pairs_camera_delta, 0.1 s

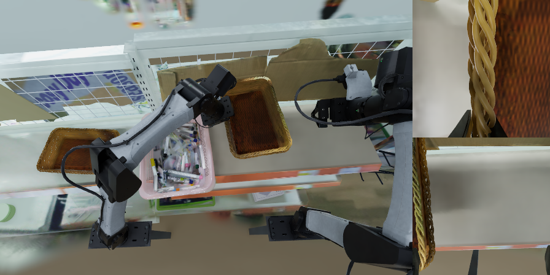R 344 -65 553, -1 -5 100, 100 -7 1, 98. L 63 -70 700, 39 13 91, 89 -30 -34, 13. Camera 790, -2 -44 -90

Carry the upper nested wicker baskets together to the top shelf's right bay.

R: position x=+0 y=+0 z=+0 | L: position x=+18 y=+11 z=+37 rotation rx=-0.7 ry=-0.9 rz=+3.8 grip=-13
